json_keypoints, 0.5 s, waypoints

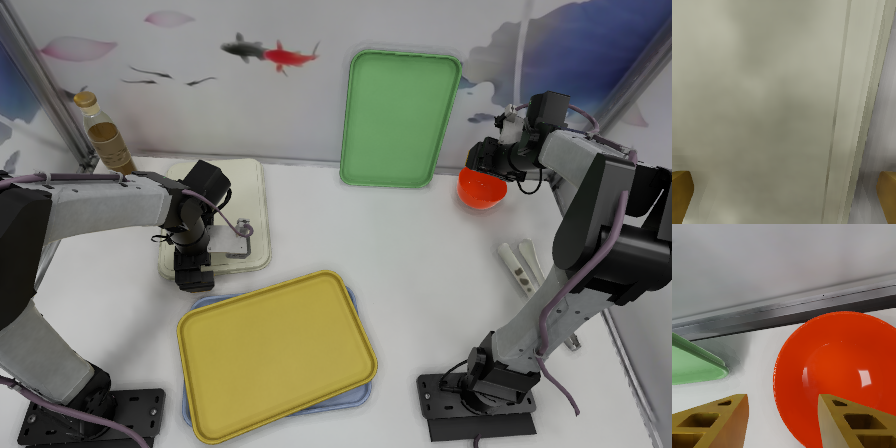R 441 -408 122, 61 7 -79, -17 -96 -22, 34. L 277 182 21, 18 3 -98, -98 -11 -18, 93. Camera -119 1 707, 57 -11 -82, -7 -99 9
{"right": {"points": [368.2, -416.1, 217.0, 445.8, -381.6, 128.0, 436.6, -433.7, 116.3]}, "left": {"points": [256.1, 178.9, 138.9, 222.0, 176.1, 10.7, 332.8, 188.6, 31.1]}}

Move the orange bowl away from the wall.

{"right": {"points": [405.9, -503.8, 208.2, 431.4, -461.7, 94.9, 403.3, -512.3, 85.0]}, "left": {"points": [256.1, 178.9, 138.9, 221.8, 175.9, 10.7, 333.0, 188.7, 31.1]}}
